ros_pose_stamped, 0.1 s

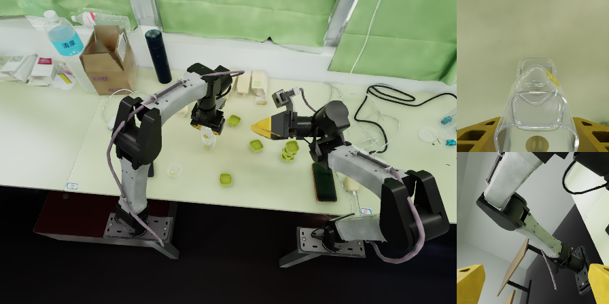R 226 -39 293, -11 99 7, 47 12 -88, 79. L 329 114 103, -2 1 -100, -27 -96 0, 46. Camera -161 25 852, 48 1 -88, 7 -100 2
right_pose: {position: {x: 0.2263, y: -0.0392, z: 0.2927}, orientation: {x: -0.649, y: -0.205, z: -0.139, w: 0.719}}
right_gripper: {position: 0.0788}
left_pose: {position: {x: 0.3294, y: 0.1142, z: 0.1027}, orientation: {x: -0.991, y: 0.135, z: 0.010, w: 0.002}}
left_gripper: {position: 0.0460}

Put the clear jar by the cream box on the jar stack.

right_pose: {position: {x: 0.2261, y: -0.0392, z: 0.2925}, orientation: {x: -0.649, y: -0.206, z: -0.138, w: 0.719}}
right_gripper: {position: 0.0787}
left_pose: {position: {x: 0.3284, y: 0.1152, z: 0.1007}, orientation: {x: -0.991, y: 0.129, z: 0.013, w: 0.002}}
left_gripper: {position: 0.0353}
